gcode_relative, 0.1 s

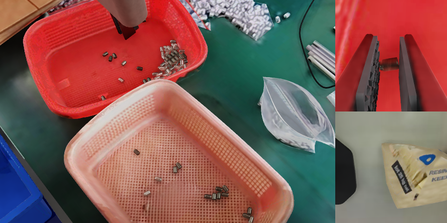R 421 -421 121, -2 -1 -100, -3 -100 1, 82. L 558 278 32, 16 0 -99, 0 -100 0, 10. Camera 293 -164 599, 32 38 -87, 77 -64 -1

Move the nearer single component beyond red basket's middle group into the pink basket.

T2 G91 G1 X-1.3 Y-1.4 Z8.0 A0.1 B-0.1 C-0.2 S6.9
